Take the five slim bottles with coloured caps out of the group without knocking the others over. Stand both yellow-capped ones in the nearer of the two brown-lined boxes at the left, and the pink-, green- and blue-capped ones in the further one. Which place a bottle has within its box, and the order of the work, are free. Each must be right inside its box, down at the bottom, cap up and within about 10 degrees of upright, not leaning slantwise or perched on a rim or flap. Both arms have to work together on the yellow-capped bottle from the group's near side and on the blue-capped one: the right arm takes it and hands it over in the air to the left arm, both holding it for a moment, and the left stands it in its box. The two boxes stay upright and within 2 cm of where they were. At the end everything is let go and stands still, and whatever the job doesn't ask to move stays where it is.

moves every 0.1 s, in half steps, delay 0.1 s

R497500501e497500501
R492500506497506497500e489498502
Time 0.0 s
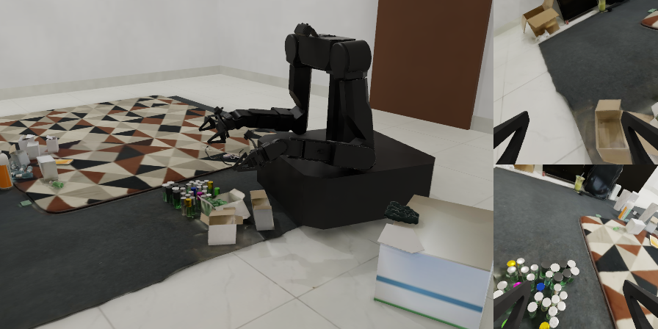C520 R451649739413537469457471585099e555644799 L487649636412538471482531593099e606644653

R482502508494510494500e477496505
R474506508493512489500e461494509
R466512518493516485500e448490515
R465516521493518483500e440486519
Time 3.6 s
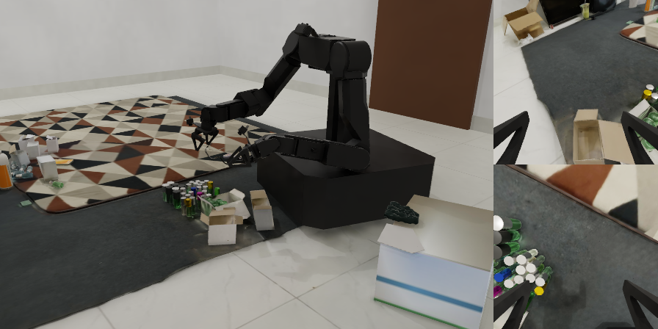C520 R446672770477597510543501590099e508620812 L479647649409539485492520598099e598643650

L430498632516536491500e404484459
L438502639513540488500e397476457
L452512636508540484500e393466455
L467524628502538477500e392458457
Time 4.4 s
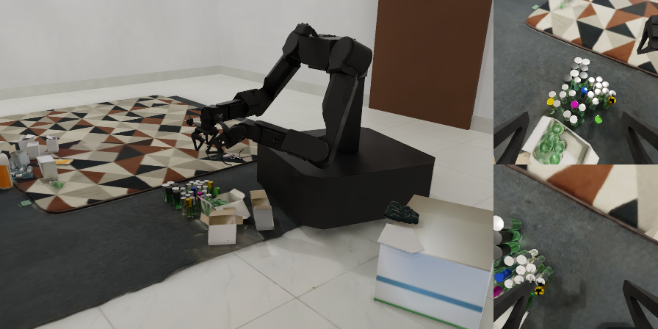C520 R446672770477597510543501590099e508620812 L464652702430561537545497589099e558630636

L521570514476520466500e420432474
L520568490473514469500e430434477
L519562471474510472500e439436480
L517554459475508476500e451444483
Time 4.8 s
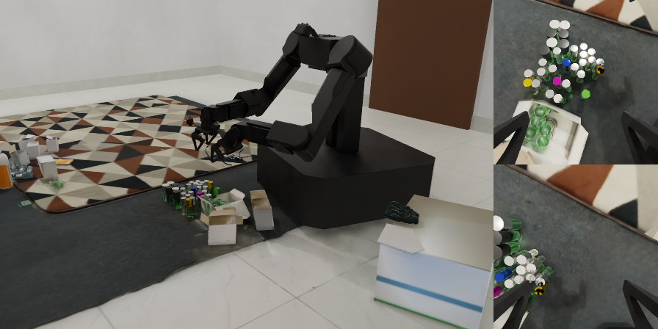C520 R446672770477597510543501590099e508620812 L470665708453580536556496582099e543617631

L510544453477504481500e462452487
L507532458482500485500e474464491
L501520467487500493500e485478495
L499510480494498498500e493488495
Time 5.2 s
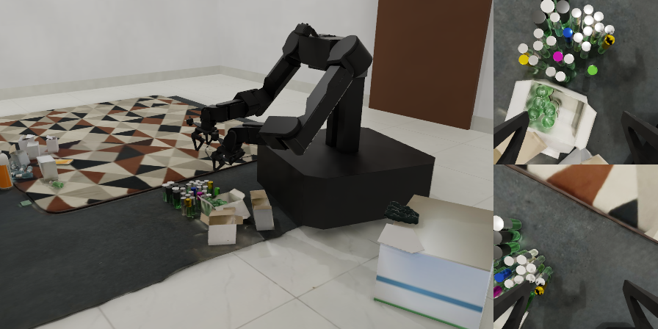C520 R446672770477597510543501590099e508620812 L473672702465590527559499581099e536609629

L497506484
L495502490
L493500489
L493500489
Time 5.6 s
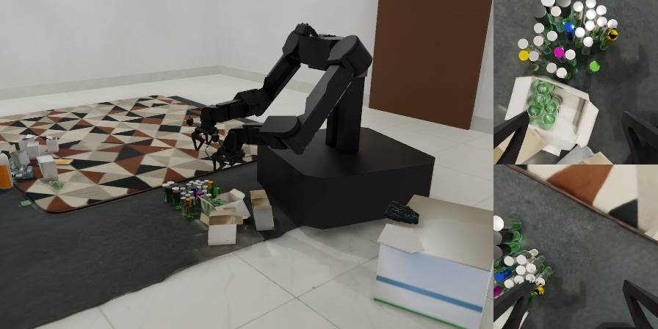C520 R446672770477597510543501590099e508620812 L474673701465590526559500581099e535608629

L495502490
L498502493
hold
hold
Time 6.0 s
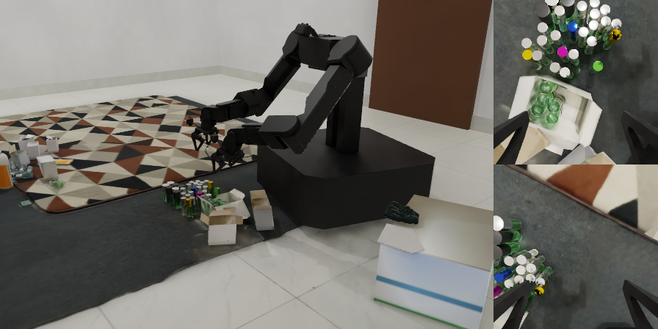C520 R446672770477597510543501590099e508620812 L473673700465590525558500581099e535608629

hold
L497504509500500500460
L493508519500500500460
L487514542500500500460
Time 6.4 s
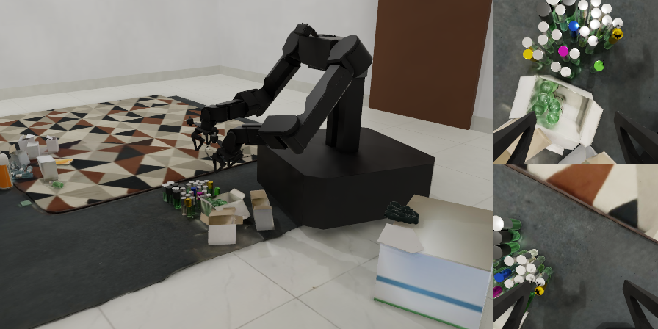C520 R446672770477597510543501590099e508620812 L472674699465591524558501582074e534608630

L482516568502502501474
L482522585502504501489
L483530577
L485534567
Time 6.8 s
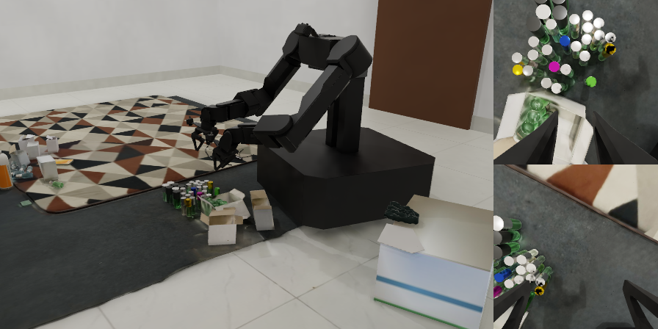C520 R446672770477597510543501590099e508620812 L468676710464590524558501581037e530610639

L495554551
L500570540
L508572526498498495500
L510562514
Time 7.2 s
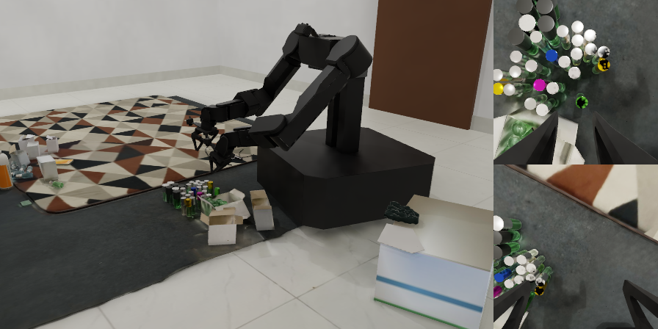C520 R446672770477597510543501590099e508620812 L464686719464590524557502582037e526613650

L510548512
L512542508
L513536511
L512530515
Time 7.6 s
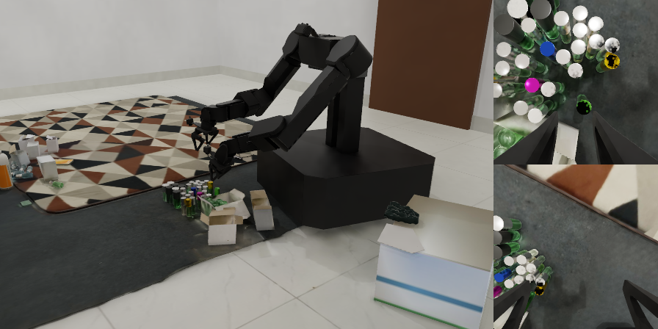C520 R446672770477597510543501590099e508620812 L464692718464590523557502582037e526615654

L513520517
L514520515
L513520517
L515522518
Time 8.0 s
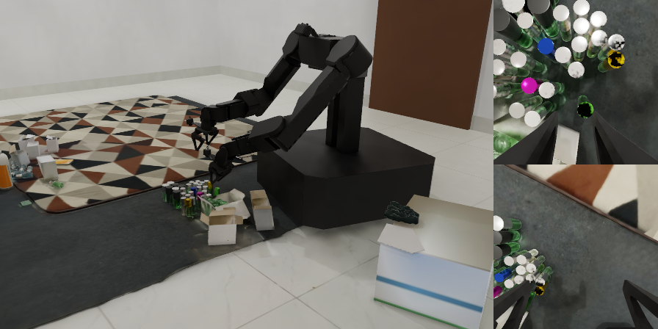C520 R446672770477597510543501590099e508620812 L463695718464590523557502582037e526615656

L515522518
L515524516
L514520515
L514514515
